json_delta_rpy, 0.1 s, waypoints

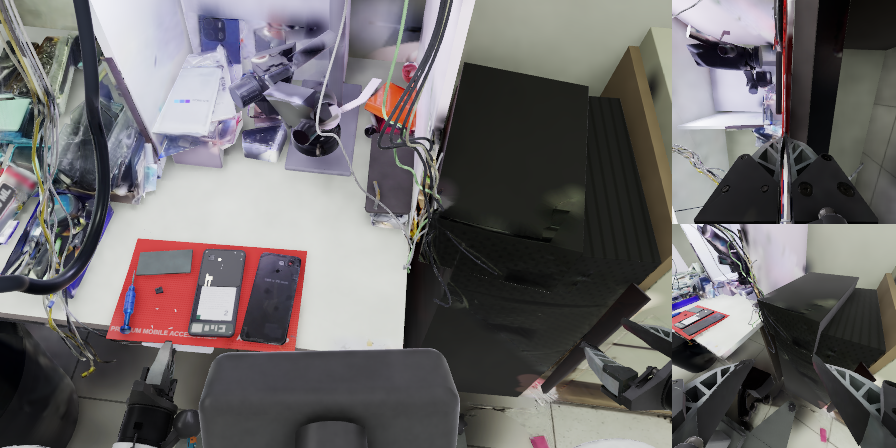R 268 -383 161, 75 39 -54, 40 -91 -10, 79. L 321 243 8, 99 -12 -1, -2 -3 -100, 2. Camera -3 1 872, 53 -3 -85, -2 -100 2

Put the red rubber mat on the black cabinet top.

{"right": {"position": {"x": 3.6, "y": 15.4, "z": -17.2}, "rotation": {"roll": 6.1, "pitch": 1.1, "yaw": 0.8}, "grip": 0.89}, "left": {"position": {"x": -2.5, "y": -12.3, "z": 12.8}, "rotation": {"roll": 2.0, "pitch": -0.2, "yaw": 0.2}, "grip": 0.00}}
